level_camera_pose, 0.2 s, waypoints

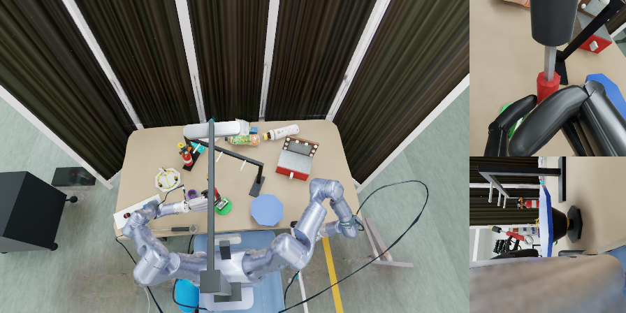R 257 1242 312, -82 16 55, 13 99 -8, 25, tips -10 94 126, -24 110 150, -27 73 96, -43 81 86, -57 79 69. L -104 1155 436, 63 57 53, 77 -49 -41, 19, tips 18 88 120, 43 103 141, 37 72 85, 53 78 76, 67 77 62. Camera 1331, -1 88 48, 100 1 0
R564810328418516555513599492025t500500500i500500500m500500500r500500500l500500500 L474789359563557553577451459019t500500500i500500500m500500500r500500500l500500500

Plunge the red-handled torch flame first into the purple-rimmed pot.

R564810328418516555513599492032t500500499 L472787360568558546573440467000
